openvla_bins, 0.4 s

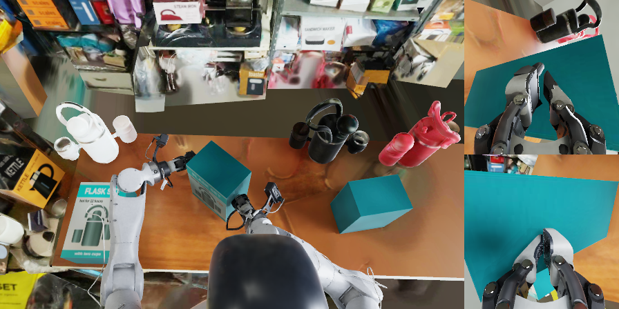R 19 146 1057, -34 -43 83, 41 73 55, 0. L -128 14 1114, 84 -30 45, 42 -17 -89, 0. Camera 1210, 0 -47 -88

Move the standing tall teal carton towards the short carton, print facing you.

191 93 143 122 133 120 0 174 115 130 139 105 123 0
